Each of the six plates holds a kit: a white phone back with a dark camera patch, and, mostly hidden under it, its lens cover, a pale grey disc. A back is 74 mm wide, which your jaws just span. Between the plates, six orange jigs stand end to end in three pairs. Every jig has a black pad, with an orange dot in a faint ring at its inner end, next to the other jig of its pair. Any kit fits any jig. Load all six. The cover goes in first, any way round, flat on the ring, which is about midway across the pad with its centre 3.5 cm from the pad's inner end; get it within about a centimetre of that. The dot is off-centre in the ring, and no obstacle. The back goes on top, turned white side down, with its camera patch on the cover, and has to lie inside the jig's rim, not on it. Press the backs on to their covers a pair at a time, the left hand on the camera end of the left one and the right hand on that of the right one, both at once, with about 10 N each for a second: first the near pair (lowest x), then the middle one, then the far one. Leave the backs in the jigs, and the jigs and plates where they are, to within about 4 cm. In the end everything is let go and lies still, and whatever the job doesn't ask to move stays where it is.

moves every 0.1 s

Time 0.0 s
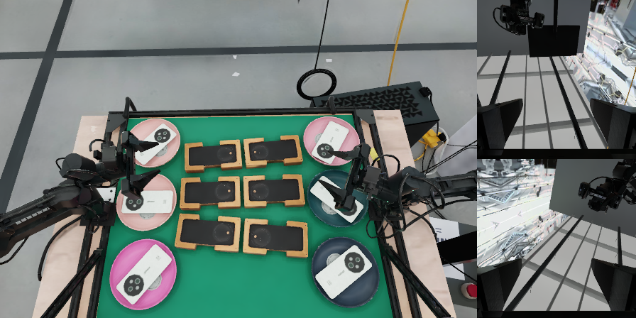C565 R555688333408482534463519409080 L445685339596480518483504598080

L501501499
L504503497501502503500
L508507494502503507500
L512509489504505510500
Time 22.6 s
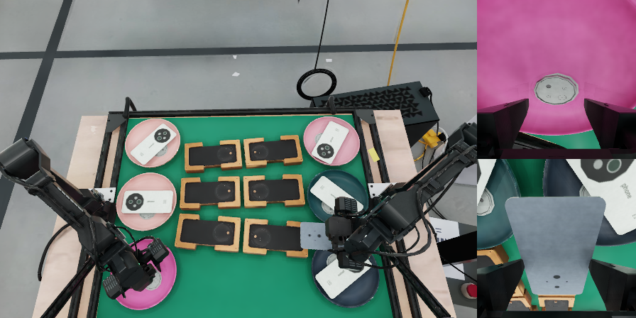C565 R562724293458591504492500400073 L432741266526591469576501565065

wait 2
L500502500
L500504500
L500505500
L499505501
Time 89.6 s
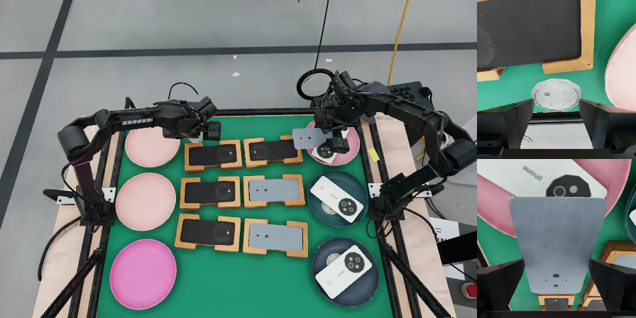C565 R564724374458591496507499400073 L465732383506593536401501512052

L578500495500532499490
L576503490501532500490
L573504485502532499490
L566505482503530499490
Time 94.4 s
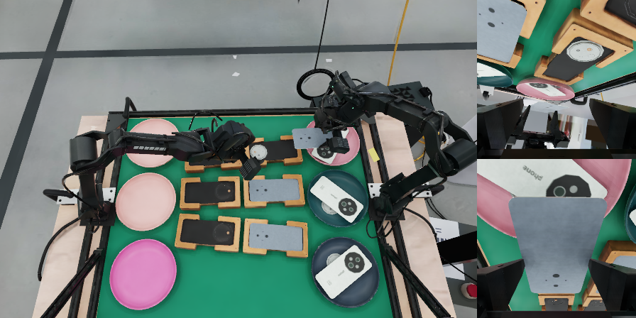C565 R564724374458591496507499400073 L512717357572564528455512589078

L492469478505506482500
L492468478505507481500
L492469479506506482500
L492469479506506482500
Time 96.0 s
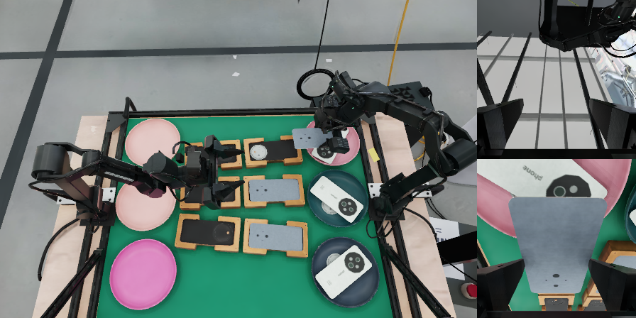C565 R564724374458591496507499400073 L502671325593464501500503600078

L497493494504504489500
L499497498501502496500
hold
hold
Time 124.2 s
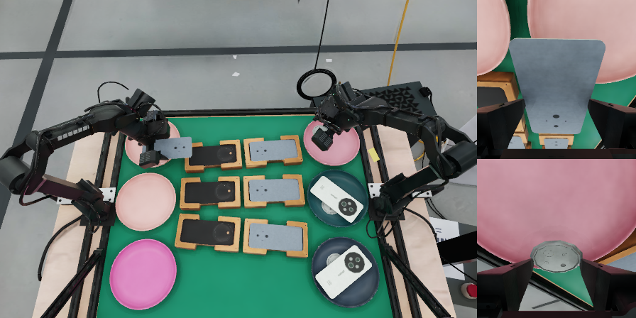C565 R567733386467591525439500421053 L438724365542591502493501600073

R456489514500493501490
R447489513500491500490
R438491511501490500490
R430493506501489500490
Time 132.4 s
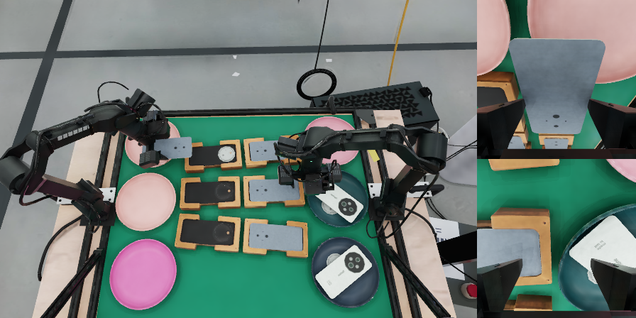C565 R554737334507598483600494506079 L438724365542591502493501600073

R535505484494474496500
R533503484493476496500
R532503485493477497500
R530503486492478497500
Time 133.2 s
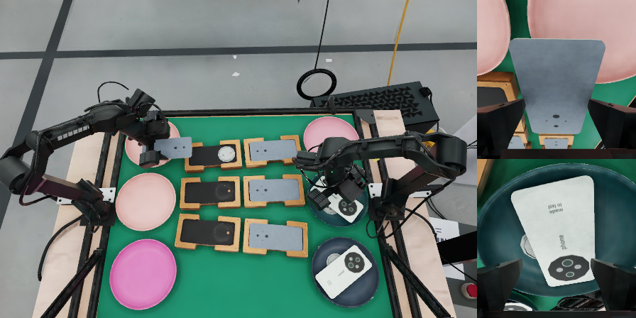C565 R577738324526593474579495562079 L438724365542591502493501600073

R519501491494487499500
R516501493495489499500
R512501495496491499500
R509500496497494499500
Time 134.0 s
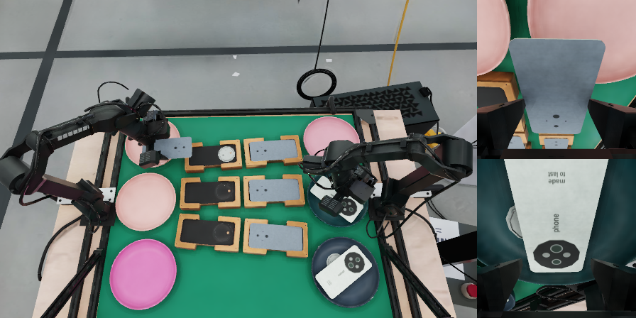C565 R583738321531591472567500574079 L438724365542591502493501600073

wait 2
L507501502
L526505507
L550512510
L569519508
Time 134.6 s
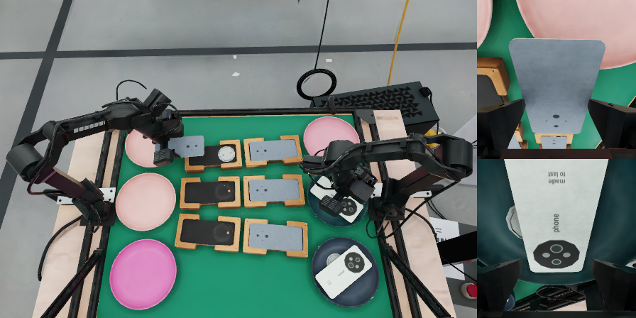C565 R583738321531591472567500574079 L452728368542591502493501600073

L574525502
L567526495
L545519494499499499490
L519509497
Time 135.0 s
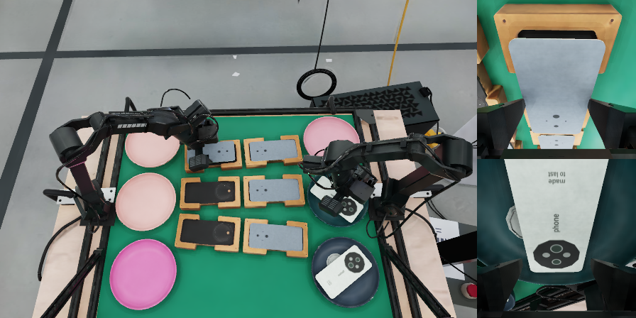C565 R583738321531591472567500574079 L474737367542591502492502600073

L504502500
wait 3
R501502499 L500501500
R500504500 L500502500
R501505500 L500504500
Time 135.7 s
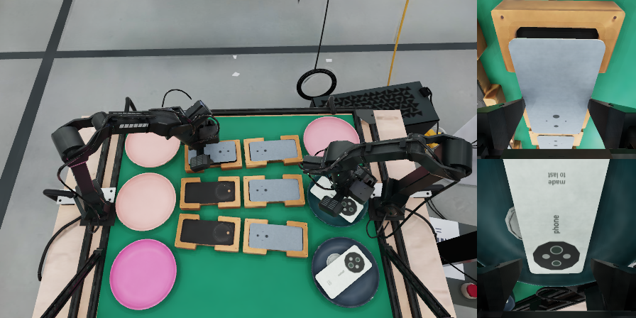C565 R583739321531591472567500574079 L474737367542591502492502600073

R500505500 L500504500
R500505499 L500504500
R500504499 L500503500
R500504500 L500503500
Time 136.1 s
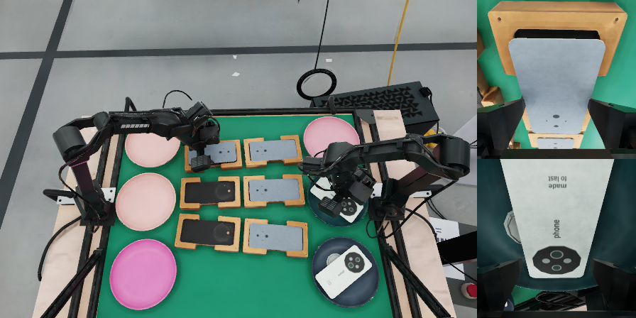C565 R583741321531591472567500574079 L474739367542591502492502600073

R501505500 L500502500
R501505500 L499502499
R500504500 L500502500
R500504500 L499503499
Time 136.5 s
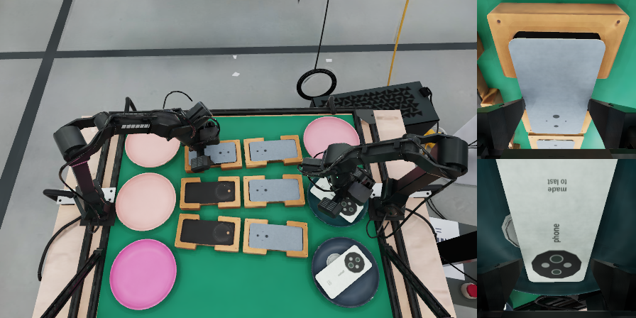C565 R583743321531591472567500574079 L474739367542591502492502600073

R500505500
R501505500 L500502500
R501504500
R501502500 L500503500
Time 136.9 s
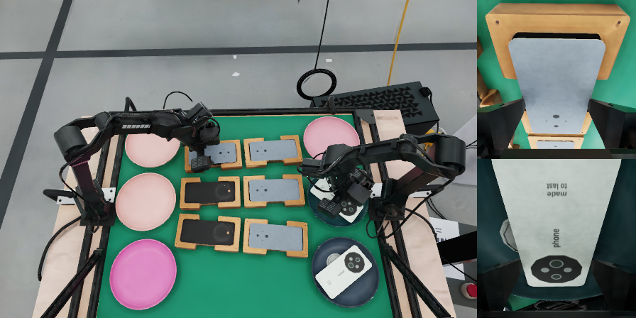C565 R584744321531591472567500574079 L474740367542591502492502600073

L500503500
L500503500
L499503499
L499504499
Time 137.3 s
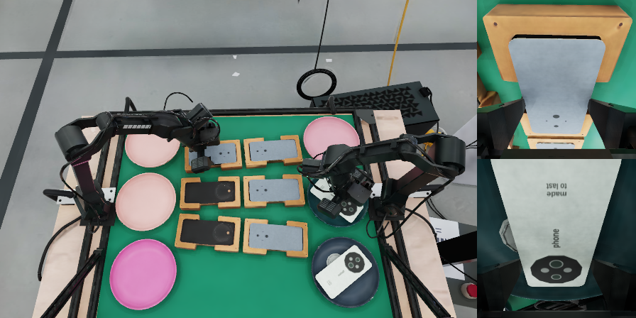C565 R584744321531591472567500574079 L474741367542591502492502600073

L499504499
L500500500
hold
hold
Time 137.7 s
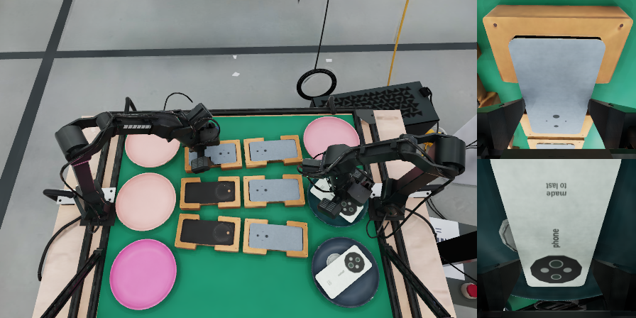C565 R584744321531591472567500574079 L474741367542591502492502600073

hold
hold
R500500500500500500460 L501500500500500500514
R500500500500500500460 L501500500501500500507
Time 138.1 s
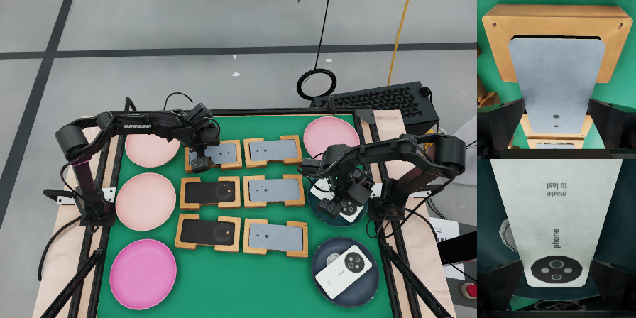C565 R584744321531591472567500574073 L474741367542591502492502600075

R500500500500500500460 L500501500500500500506
R500500500500500500460
R500500500500500500460
hold
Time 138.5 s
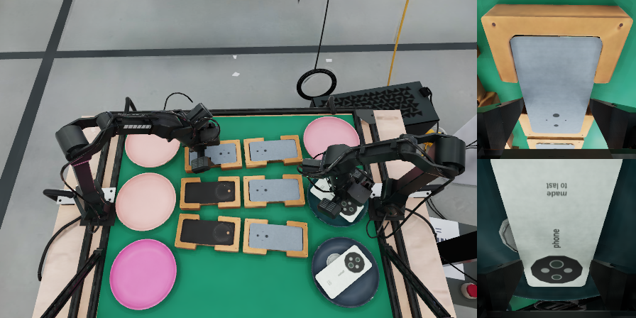C565 R584744321531591472567500574074 L474741367542591502491502600078

R500484500498508503490 L500492500
R500469499497515506490 L500483500
R491469500496519509490 L503479496500500494500
R483477500496519510490 L506481491501500489500
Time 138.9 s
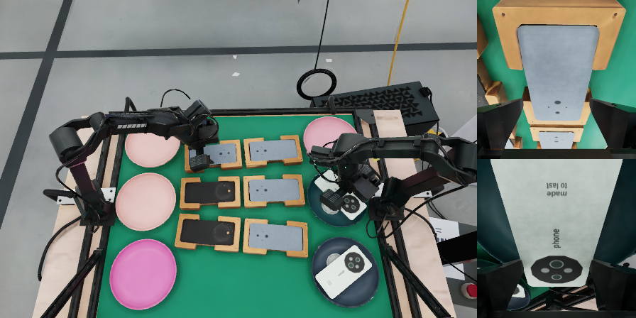C565 R582735321517591463580509559074 L475735366546589502492502600079

R477479500495519510490 L507483487500501488500
R476477500495518510490 L508481488500501488500
R476476501495518510490 L508480487500501487500
R476476501495518511490 L507480487500500487500
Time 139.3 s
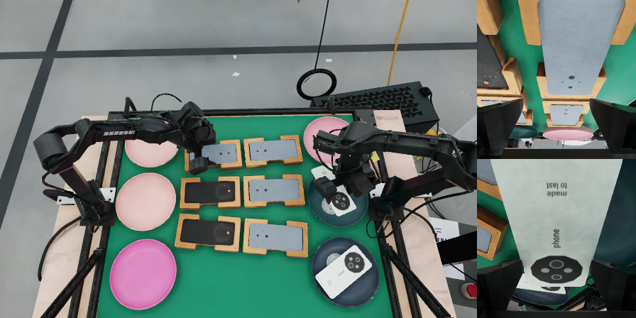C565 R573727321497590456589522539074 L478729362559581502493502600079

R475476501495518511490 L507480486500500488500
R475476501495518510490 L508480487500500488500
R475476501494518510490 L508480487500501488500
R475476501493517511490 L508480487500501487500
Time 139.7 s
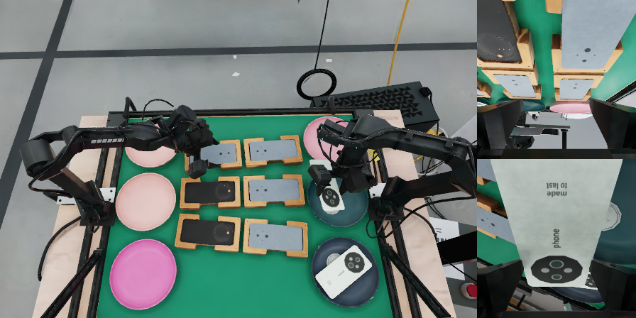C565 R563716321471583452592538511074 L482720356573568502494503600079

R475475502492517511490 L508480486500501487500
R476475501492517511490 L507480487500500487500
R476475501491516511490 L507479487500500488500
R476476501491516511490 L508480487500501488500
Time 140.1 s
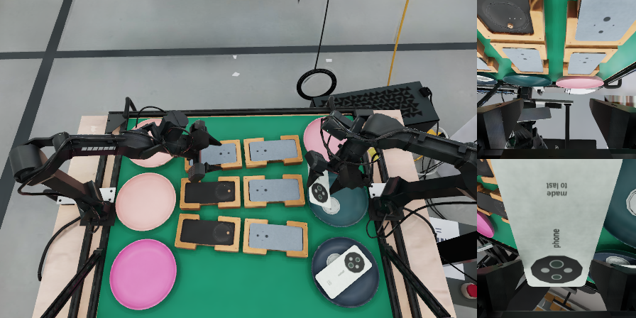C565 R553707322448572453585551485074 L485712351584554502495503600079

R476475501490515511490 L508480487500501488500
R476475501489515511490 L507480487500501487500
R477475501488514511490 L507479487500500487500
R477476501487513511490 L507480487500500488500
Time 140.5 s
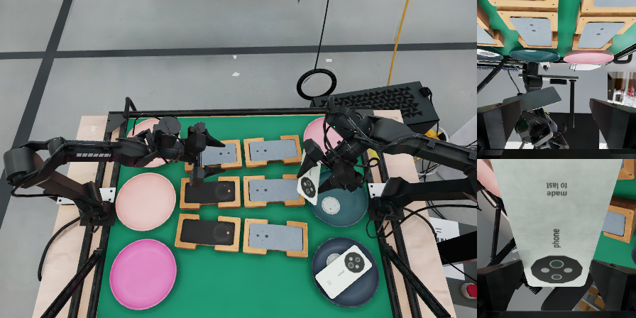C565 R543697323430556456571558460074 L488704346592539502497503600079

R477476501486512510490 L507480487500500488500
R477475500486512510490 L507480487500501487500
R477475501485511511490 L507479487500501487500
R477475501485511511490 L507480487500500488500
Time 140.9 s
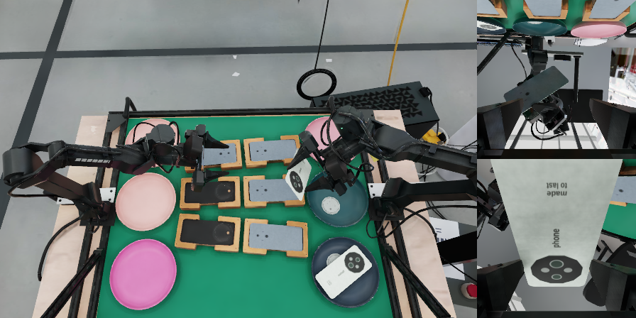C565 R534688323416536459555556438074 L492696341598522501498503600079

R477475502484510511490 L507480487500500488500
R477476500484510511490 L507480487500500488500
R477476501484509511490 L507480487500501487500
R477475501485509512490 L507480487500501487500
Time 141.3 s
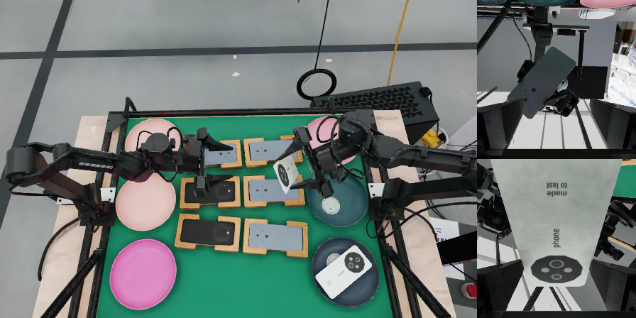C565 R524678323407515466537547420074 L495688336600505501499502600079

R477475502485509512490 L506480488500500488500
R478475501485508512490 L507480487500500488500
R478475502484508512490 L507480487500501488500
R478476502484507513490 L507480487500501487500
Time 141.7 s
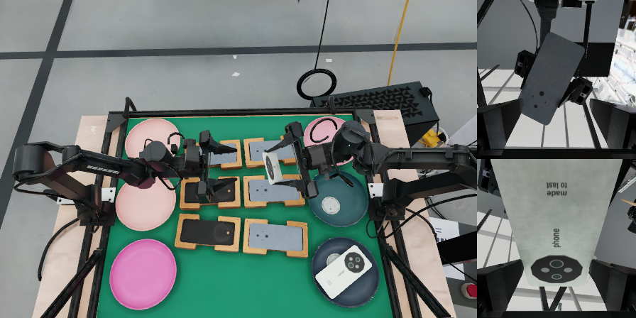C565 R515669324403494476521534408074 L498680330599488500501501600079

R478476502484507514490 L506480488500500487500
R479476502485506514490 L506480489500500487500
R482478502485506514490 L506483490500501488500
R484481502485506513490 L505484490500501488500
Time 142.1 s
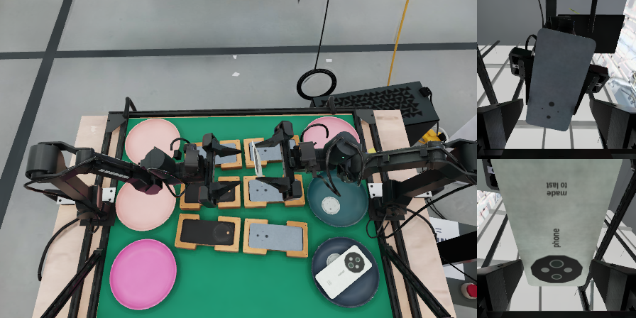C565 R506661324405473489507516402074 L501673326596471499502500600079

R488485502484506513490 L504487492500500488500
R490487501484506514490 L503489495500500487500
R495493501491503509490 L501494497500500492500
R499497501497501503490 L500498499
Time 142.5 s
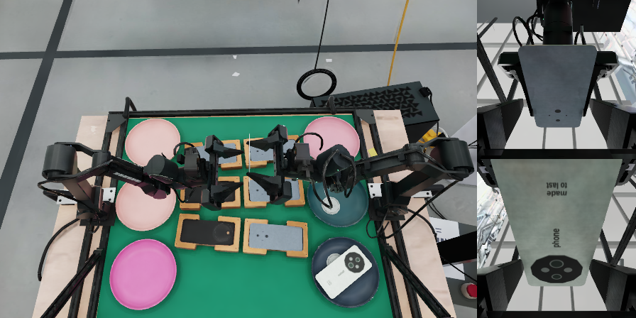C565 R503657325409459501499499400074 L502669324591458498502500600079

hold
hold
hold
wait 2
L503496501
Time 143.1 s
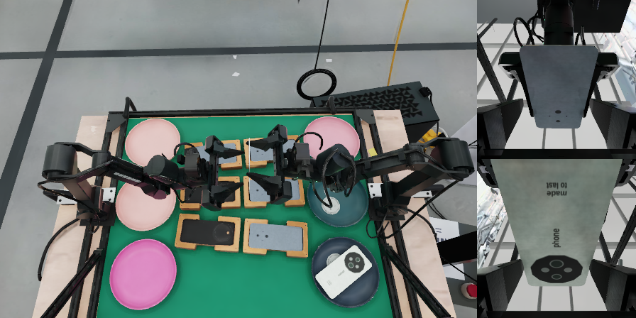C565 R503657325409459501500499400074 L502669324591458499502500600079

L506493501500500498500
L508492500
L507494500
L507494500
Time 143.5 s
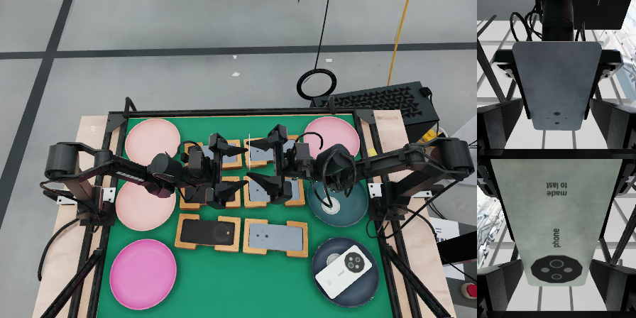C565 R503657325409459501500499400074 L504667324590457499502500600079

L507494500
L504496500
L501498500
L500500500500500500460
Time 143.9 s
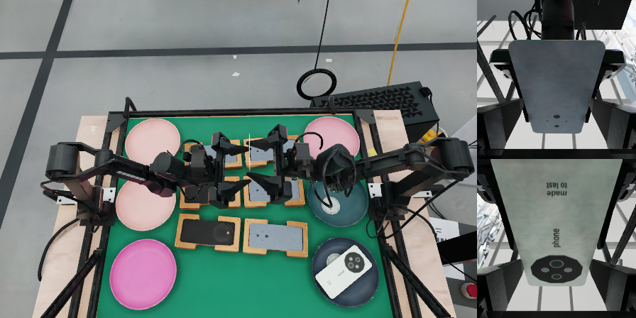C565 R503657324409459500500499400074 L506666324590457499502500600076

L500500500500500500460
L500500500500500500460
L500500500500500500460
L500500500500500500460
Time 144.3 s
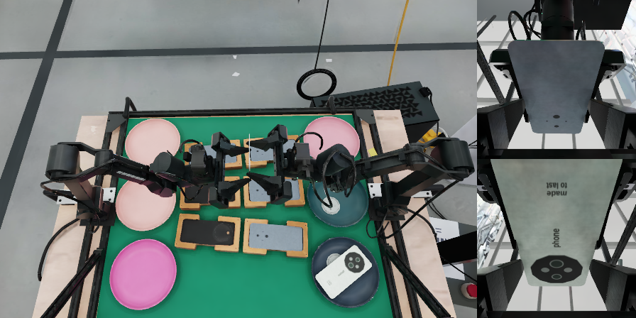C565 R503657324409459500500499400074 L506666324590457499501500600073

hold
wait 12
R499500500500500500514
R500500500500500500507
R500500500500500500506
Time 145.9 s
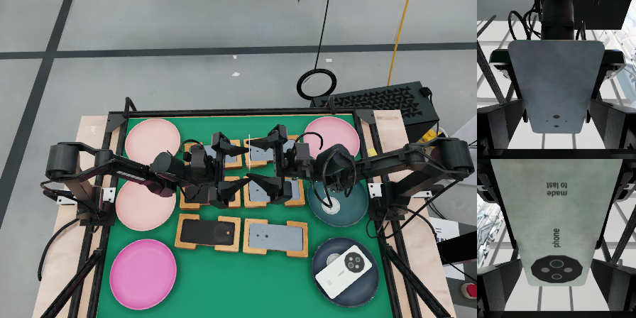C565 R503657324409459501500499400078 L506666324590457499501500600073

hold
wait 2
R505497500 L495497500
R511494499 L489493500
R514492500500500491500 L485491500
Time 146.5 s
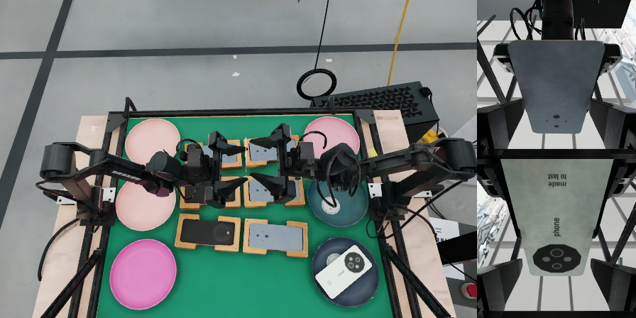C565 R505655324409459501500499400079 L504664324590457499501500600073

R514492500499500483500 L485492500
R514494500499501478500 L486493500500500509490
R515493500499501479500 L486494502500500518490
R515493500499501479500 L486494501500500522490
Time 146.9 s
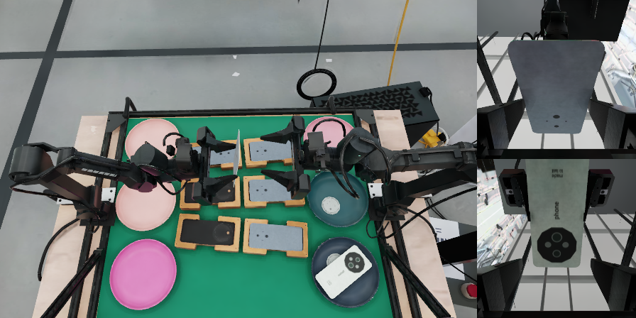C565 R511652325401484501499499400079 L498661325595467499501501600073

R515493500499500479500 L486495501500499522490
R514493500499500479486 L487493501501499521490
R513494500499501479486 L487494502501500521490
R513494500499501479491 L488494502500500521490
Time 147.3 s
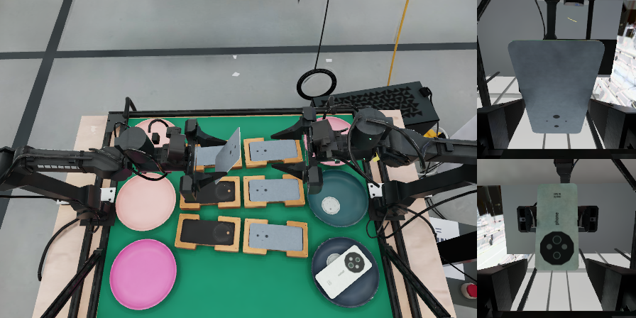C565 R517649325401517502497498400066 L492658325600500500500501600073

R512495500499501479500 L488495501500500521490
R510496500499500479500 L490497501500500521490
R509497501499500479500 L491496502500500521490
R505498500499500487500 L495498501500500513490
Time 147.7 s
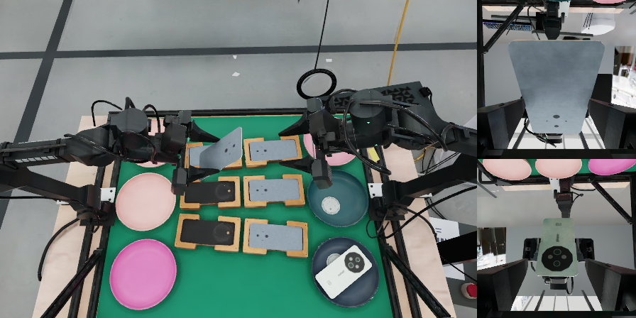C565 R521648325410543503496499400066 L488656326596528500500502600073

R502500500500500496500 L498500499500500504490
L501501500
hold
hold
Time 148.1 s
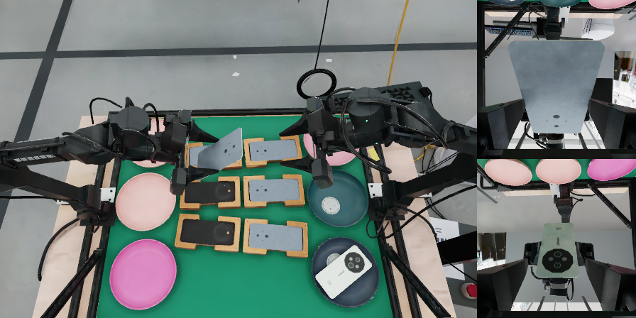C565 R521648325411545503496499400066 L488656325596529500500502600073

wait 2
R500503500501500499500
R501515503503499496500
R503531505506496492500
R506548508508494488500
R511560508510491484500
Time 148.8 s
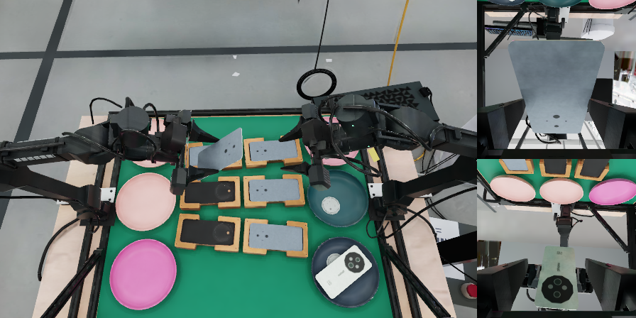C565 R523662327417555502503508400066 L488656325596529500500502600073

R516570509511489482500
R523577508510487481500
R530583507509485480500
R537584504507483480500
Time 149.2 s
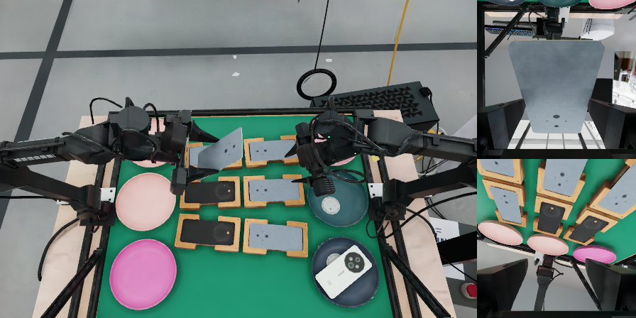C565 R534693331434575497525518405066 L488656325596529500500502600073

R543583499505482481500
R548579494502482483500
R550572490500482485500
R550564486498482487500
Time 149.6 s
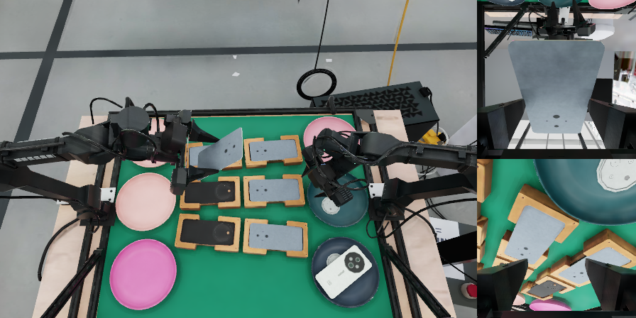C565 R553723329455588485552512415066 L488656325596529500500502600073

R548556484497484489500
R543546483496486492500
R537536484496489494500
R527525486496492496500
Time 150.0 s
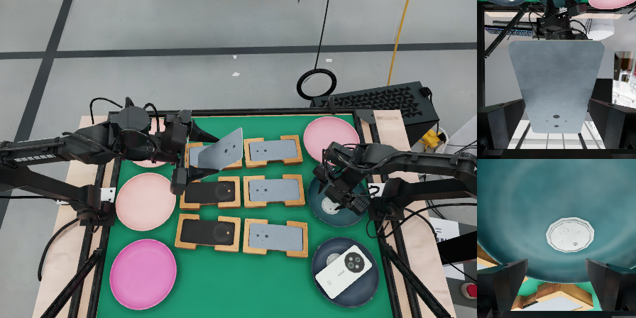C565 R568738323467591474566502425066 L488656325596529500500502600073

R516515491498496497500
R506506496
hold
hold
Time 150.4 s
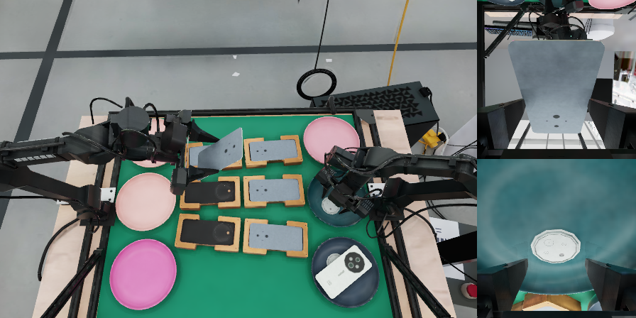C565 R572742321470591471569500427066 L488656325596529500500502600073

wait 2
L497509502501500503490
L487533509503498511490
L472564517504497520490
L455590521504497528490
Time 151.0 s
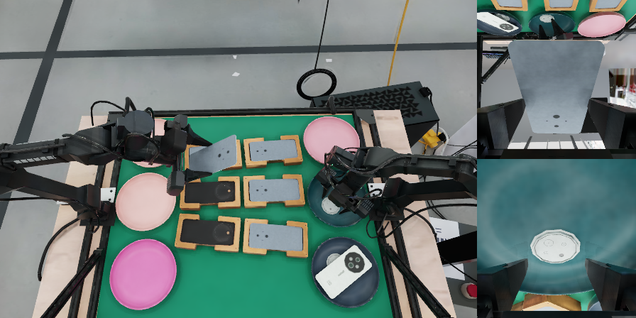C565 R572742321470591471569500427066 L480673330588547504497498600073

L439603520503498533490
L426605514501499536490
L420597506498500535490
L423582498496500530490
